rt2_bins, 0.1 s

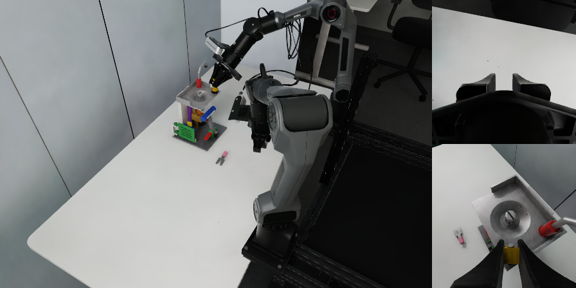R 406 -97 215, 36 57 -74, 86 -51 2, 15. L 135 71 190, -3 -26 -97, -23 94 -24, 23. Camera -106 758 851, 37 -63 -69, -86 -51 0

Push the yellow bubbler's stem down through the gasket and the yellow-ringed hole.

0 128 128 127 128 129 128 255 128 128 128 128 128 128 198
